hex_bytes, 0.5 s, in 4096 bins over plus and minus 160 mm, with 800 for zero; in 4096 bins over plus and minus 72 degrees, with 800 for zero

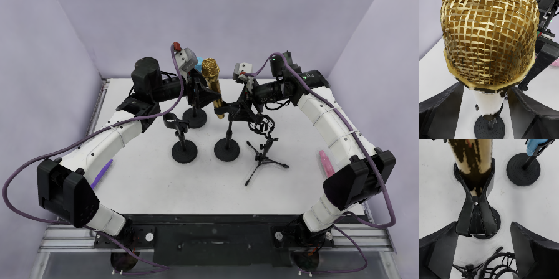R 87 575 463, -82 55 19, 21 -2 98, 64. L 11 491 473, 95 2 32, 32 -8 -94, 55. Camera 858, 0 86 52, 100 0 0

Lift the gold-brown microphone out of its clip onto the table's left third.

8028018018008008005018097FD7F48008008006A5
